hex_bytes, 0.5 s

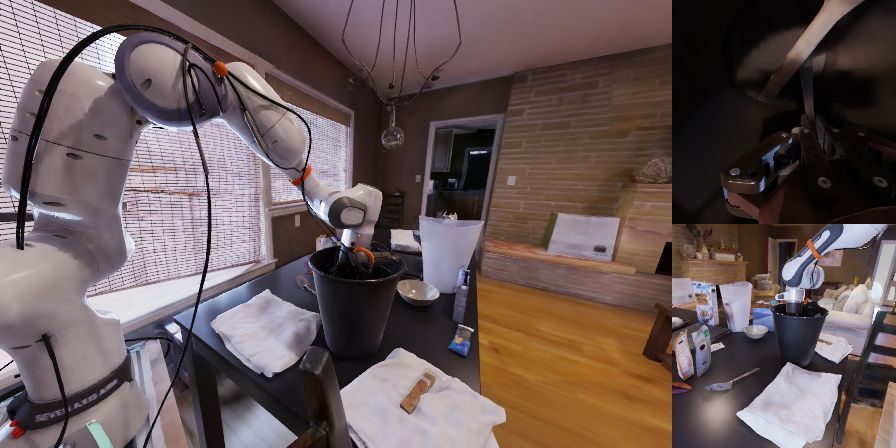R 24 364 622, -21 98 4, -85 -16 -50, 12. Camera 510, 0 22 98, 100 -1 0

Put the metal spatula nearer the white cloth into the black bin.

8078008307F37F8805FFF
